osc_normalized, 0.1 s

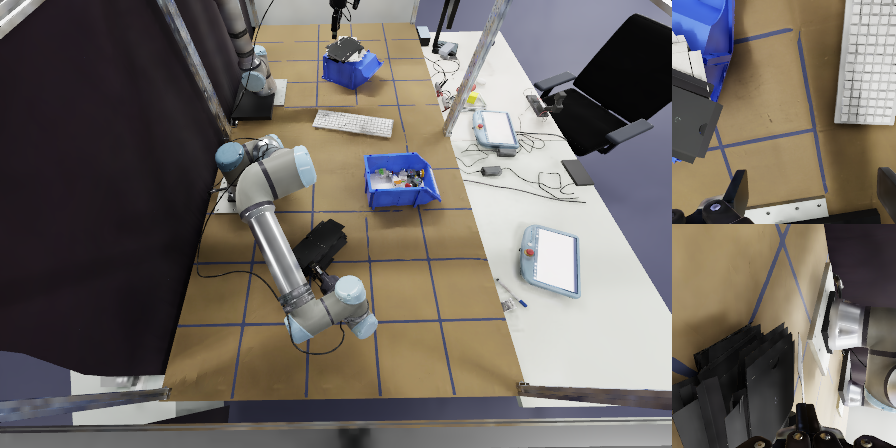R 328 -780 107, -55 75 -37, -28 26 93, 1. L 431 261 369, -9 3 -100, -17 -99 -2, 87. Camera 421 -1131 1018, 0 49 -87, 100 -1 -1

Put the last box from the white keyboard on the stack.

[0.004, -0.004, -0.013, 0.000, 0.000, 0.000, 1.00, 0.000, 0.000, 0.000, 0.000, 0.000, 0.000, -0.99]
